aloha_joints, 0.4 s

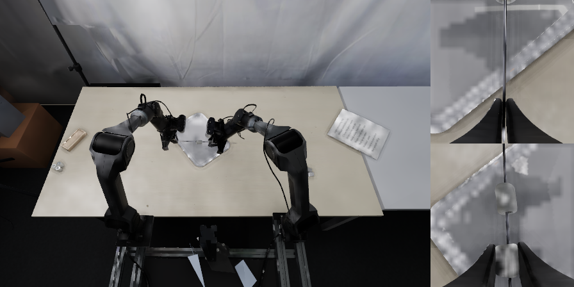R joints 27 124 -79 50 45 -96, 354 9 61, 2 57 -82, 100 -3 0, 18. L joints -10 114 -75 -21 55 92, 360 168 67, 0 -26 -97, -100 3 0, 2. Camera -162 -14 930, 51 1 -86, 1 -100 0
[-0.177, 1.993, -1.309, -0.360, 0.959, 1.612, 0.02, 0.470, 2.158, -1.382, 0.872, 0.783, -1.667, 0.19]

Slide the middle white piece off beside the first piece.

[-0.177, 1.993, -1.309, -0.360, 0.959, 1.612, 0.00, 0.420, 2.126, -1.336, 0.879, 0.800, -1.723, 0.13]
